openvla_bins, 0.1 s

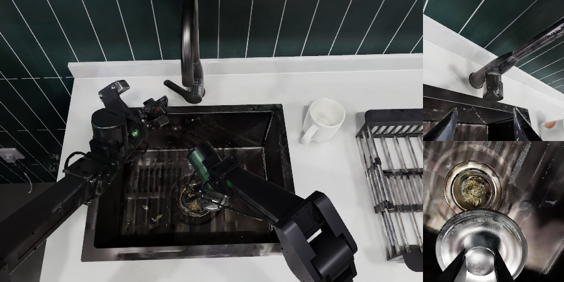R 3 140 946, -10 29 95, 91 -36 20, 26. L -127 -83 813, 36 -61 70, 73 -28 -62, 55. Camera 829, 0 -46 -89

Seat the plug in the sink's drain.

124 132 137 127 127 127 27 128 128 128 128 128 128 161
